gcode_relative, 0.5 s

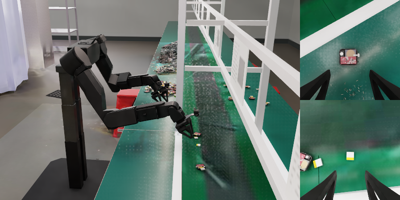R 623 -281 58, 58 -6 -81, -10 -99 0, 48. L 449 235 43, 48 -31 -82, -54 -84 0, 68. Camera 561 -1765 785, -10 93 -34, 99 10 0

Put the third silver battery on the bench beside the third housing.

T1 G91 G1 X12.4 Y-3.7 Z-11.5 A0.4 B0.3 C-0.7 S47.4
T2 G91 G1 X0.3 Y-0.9 Z-0.5 A-0.2 B-0.1 C0.1 S68.9
